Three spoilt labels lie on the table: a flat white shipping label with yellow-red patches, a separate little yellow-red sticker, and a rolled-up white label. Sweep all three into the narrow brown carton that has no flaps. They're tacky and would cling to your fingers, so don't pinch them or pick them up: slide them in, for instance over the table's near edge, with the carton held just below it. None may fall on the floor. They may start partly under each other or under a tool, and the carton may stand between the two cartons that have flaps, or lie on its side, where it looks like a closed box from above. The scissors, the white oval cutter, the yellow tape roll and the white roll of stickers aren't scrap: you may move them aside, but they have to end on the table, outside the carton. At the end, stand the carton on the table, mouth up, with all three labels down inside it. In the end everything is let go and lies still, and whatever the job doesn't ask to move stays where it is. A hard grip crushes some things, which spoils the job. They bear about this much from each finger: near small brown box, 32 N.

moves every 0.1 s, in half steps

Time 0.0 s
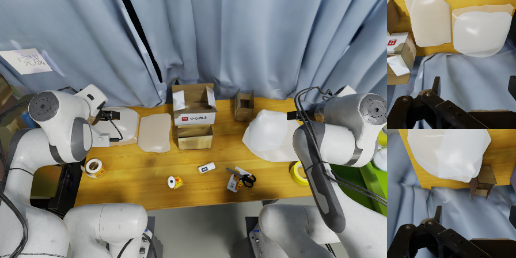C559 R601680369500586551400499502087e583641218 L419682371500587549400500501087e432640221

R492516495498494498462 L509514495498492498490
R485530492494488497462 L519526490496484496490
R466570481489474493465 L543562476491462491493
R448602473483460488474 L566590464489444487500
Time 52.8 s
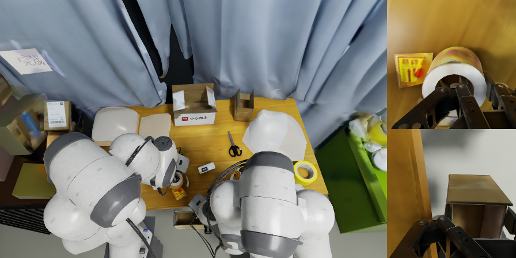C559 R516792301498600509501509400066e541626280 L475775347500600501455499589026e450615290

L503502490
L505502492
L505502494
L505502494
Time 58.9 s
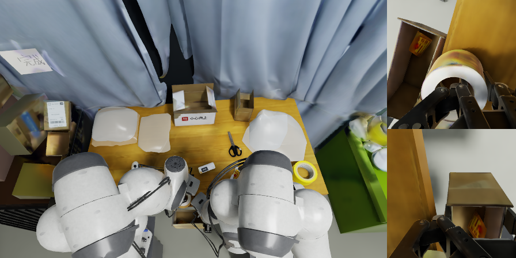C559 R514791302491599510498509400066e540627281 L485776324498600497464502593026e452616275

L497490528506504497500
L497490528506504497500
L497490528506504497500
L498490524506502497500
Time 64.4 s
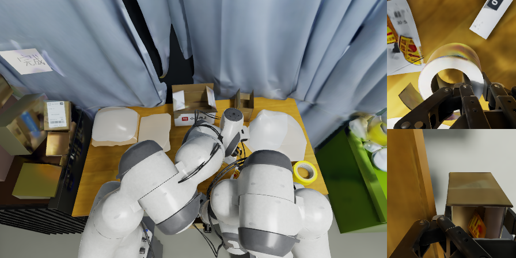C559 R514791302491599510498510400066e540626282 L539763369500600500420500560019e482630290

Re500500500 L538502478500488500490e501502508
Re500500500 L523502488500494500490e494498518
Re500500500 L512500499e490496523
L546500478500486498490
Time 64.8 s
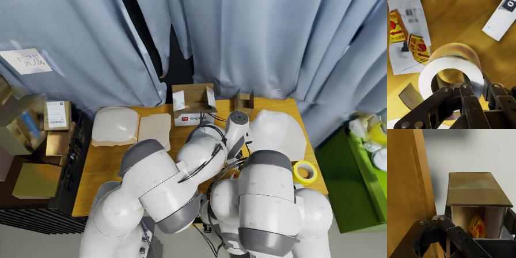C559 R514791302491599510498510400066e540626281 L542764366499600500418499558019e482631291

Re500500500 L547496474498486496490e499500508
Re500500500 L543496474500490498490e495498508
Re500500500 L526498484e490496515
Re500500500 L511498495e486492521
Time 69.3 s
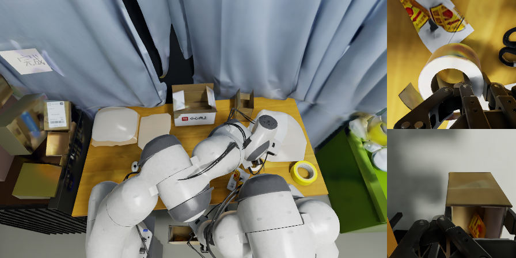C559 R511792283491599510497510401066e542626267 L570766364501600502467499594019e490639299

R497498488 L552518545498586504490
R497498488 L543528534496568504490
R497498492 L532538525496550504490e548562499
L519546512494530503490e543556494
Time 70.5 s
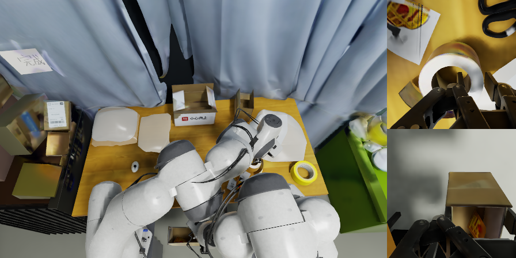C559 R510791282491599510498510400066e542626268 L577774370500600502508498600033e499651301

L502510498496504502500
L500510498496504502500
L500510498
L498508500
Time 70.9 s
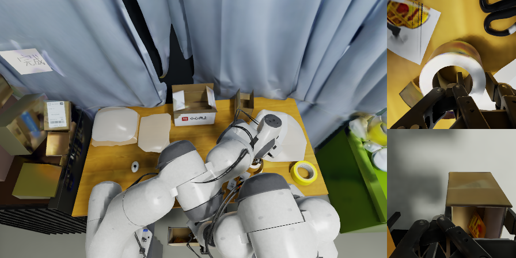C559 R510791282491599510498510400066e542626268 L578775370500600501509499600033e499651301

L498504502
hold
hold
L502498498500510500500
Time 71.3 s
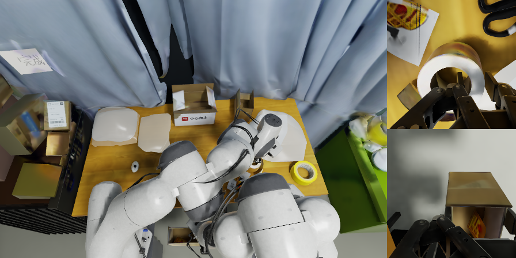C559 R510791282491599510498510400066e542626268 L578775370500600500510500599033e500652301

L504498496500518500500
L509500495500534500500
L511502495500548500500
L513504493500556500500
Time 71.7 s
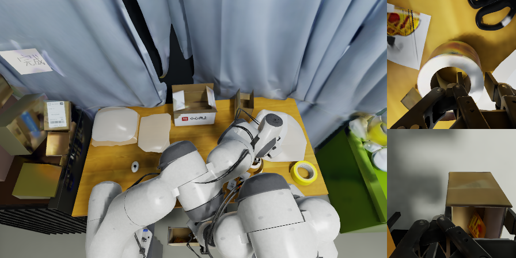C559 R510791282491599510498510400066e542626268 L579775370500600500524500597033e500652301

L513504493500560500500
L513502493500562500500e504508500
L513502493500562500500e504506500
L513500493500554500500
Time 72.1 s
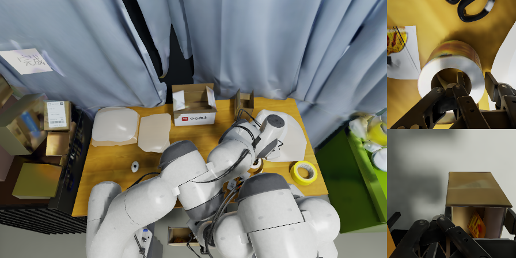C559 R510791282491599510498510400066e542626268 L581775369500600500555500583033e500653301

L511500493502544500500
L507500495502528500500
L503502494502516502500
L500502496500508502500
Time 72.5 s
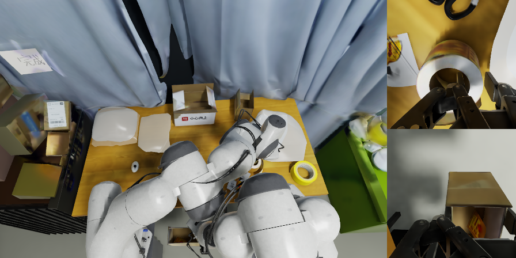C559 R510791282491599510498510400066e542626268 L582775369500600500566500575033e500654301

hold
hold
hold
hold
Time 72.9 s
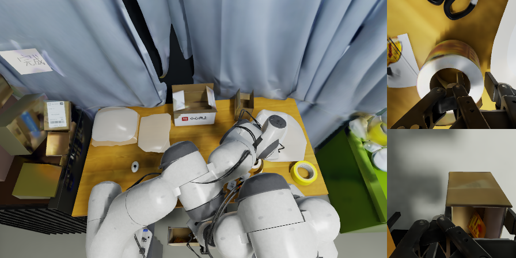C559 R510791282491599510498510400066e542626268 L582776368500600500568500574033e500654301

hold
hold
hold
hold
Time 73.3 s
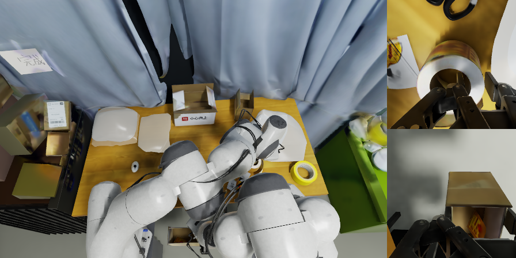C559 R510791282491599510498510400066e542626268 L582776368499600500568501573033e500654302

hold
hold
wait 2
L496498496502498500493
L495496493502498500493
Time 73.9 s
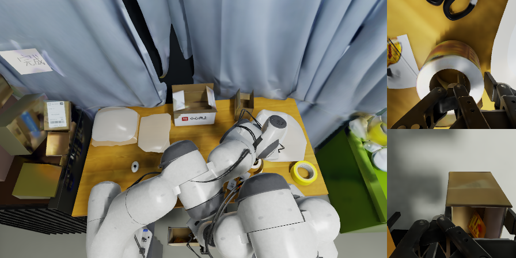C559 R510791282491599510498510400066e542626268 L582776368499600500568501573028e500654302

L487496485502498500495
L478496476
L471494467
L464492460
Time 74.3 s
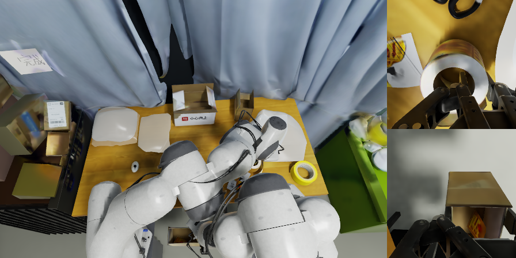C559 R510791282491599510498510400066e542626268 L581776367499600499568501574026e500653301

L458492458
L454494453502502500500
L450496455502506500500
L448498453502510500500
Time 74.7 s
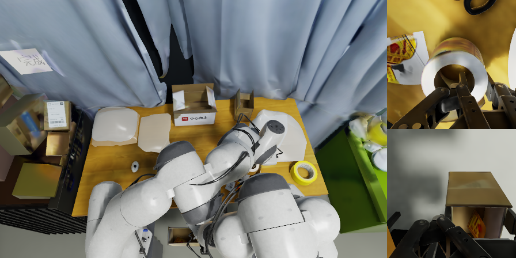C559 R510791282491599510498510400066e542626268 L578775362499600500568500573026e498648299

L446500455502514500500
L444502454500518500500
L444502454500520500500e475460465
L446500455500520500500e478462460
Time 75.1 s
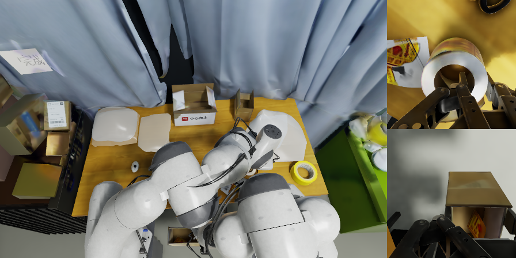C559 R510791282491599510498510400066e542626268 L574775358499600500572500569026e496645296

L444500454500520500500
L444502456500520498500
L444502460500518498500
L443500464498516498500e477468464
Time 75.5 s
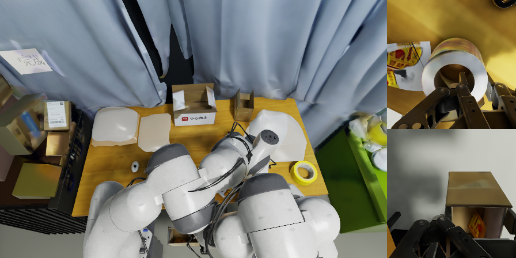C559 R510791282491599510498510400066e542626268 L570775353499600501578500563026e494642293

L447500469498514498500e479472466
L454502473498512498500
L466500481500508498500
L471502487
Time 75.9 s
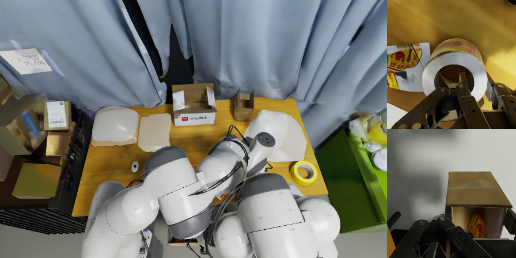C559 R510791282491599510498510400066e542626268 L566775349498600501581501559026e492639290

L475502491
L477502494
L477502494
L477502494
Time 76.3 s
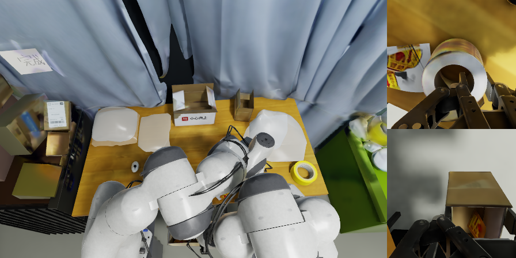C559 R510791282491599510498510400066e542626268 L566775349499600501581501558026e492639290

L478504494
L484504494
L490504497
L496502498
